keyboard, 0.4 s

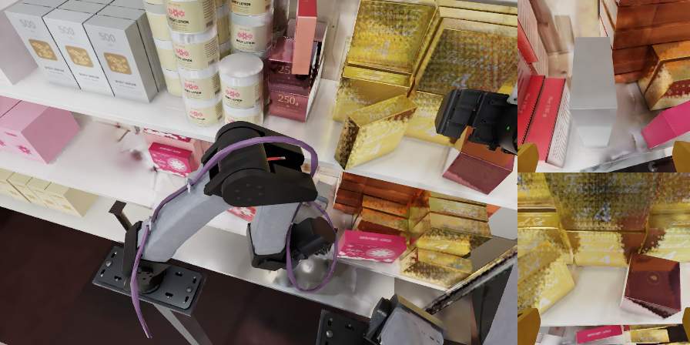R 333 294 334, 26 53 81, 95 -1 -30, 93. L 134 680 385, 43 51 74, 87 -3 -48, 85. Camera 498, 0 78 62, 100 0 0

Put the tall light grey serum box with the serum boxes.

L> d2 f7 w7 q1
